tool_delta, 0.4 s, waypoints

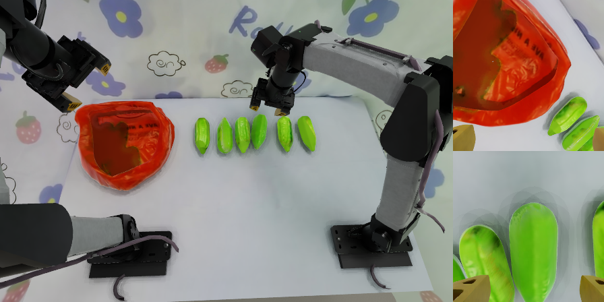R 137 539 413, -8 99 9, 98 10 -19, 53. L -267 356 323, -1 93 37, 60 -29 74, 69. Camera 640, 3 89 45, 100 -3 0

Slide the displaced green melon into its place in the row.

R500500500499501499501 L504502474492507498501
